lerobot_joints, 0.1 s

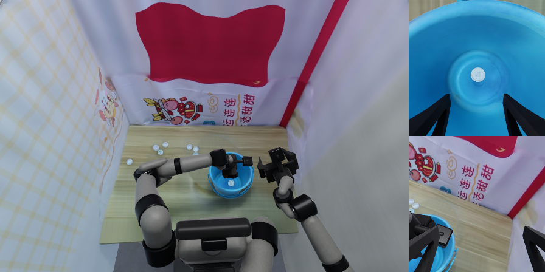R joints -153 120 -125 -142 78 40 11, 281 -246 429, 93 6 -35, 17 -94 29, 89. L joints -53 14 -67 -114 22 75 -34, 340 -136 160, 0 -34 -94, -100 3 -1, 56. Camera -106 23 1179, 54 -2 -84, -5 -100 -1
{"right_j1.pos": -152.7, "right_j2.pos": 119.8, "right_j3.pos": -125.4, "right_j4.pos": -142.0, "right_j5.pos": 78.2, "right_j6.pos": 40.0, "right_j7.pos": 11.3, "right_grip.pos": 99, "left_j1.pos": -52.6, "left_j2.pos": 13.9, "left_j3.pos": -66.6, "left_j4.pos": -114.3, "left_j5.pos": 21.8, "left_j6.pos": 75.5, "left_j7.pos": -33.5, "left_grip.pos": 62}

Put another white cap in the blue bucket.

{"right_j1.pos": -152.7, "right_j2.pos": 119.8, "right_j3.pos": -125.4, "right_j4.pos": -142.0, "right_j5.pos": 78.2, "right_j6.pos": 40.0, "right_j7.pos": 11.3, "right_grip.pos": 99, "left_j1.pos": -55.7, "left_j2.pos": 19.4, "left_j3.pos": -61.7, "left_j4.pos": -119.9, "left_j5.pos": 25.6, "left_j6.pos": 79.5, "left_j7.pos": -35.7, "left_grip.pos": 63}
